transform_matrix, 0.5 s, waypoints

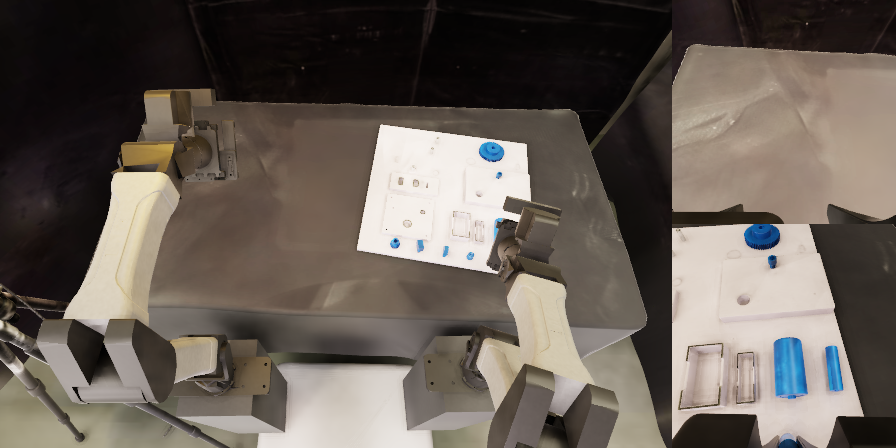R 224 -327 39, 67 -23 -71, -32 -95 0, 13. L 333 248 212, 72 0 -69, 0 -100 0, 73. Camera -145 14 821, 51 0 -86, -1 -100 -1
right matrix: 0.668 -0.322 0.671 0.224 -0.226 -0.947 -0.230 -0.327 0.709 0.002 -0.705 0.039; gripper: 0.013
left matrix: 0.693 0.003 0.721 0.333 0.004 -1.000 0.001 0.248 0.721 0.002 -0.693 0.212; gripper: 0.073

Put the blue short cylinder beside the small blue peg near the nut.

right matrix: 0.664 -0.328 0.672 0.225 -0.230 -0.945 -0.234 -0.327 0.712 0.001 -0.702 0.038; gripper: 0.030
left matrix: 0.694 0.003 0.720 0.333 0.004 -1.000 0.001 0.248 0.720 0.002 -0.694 0.212
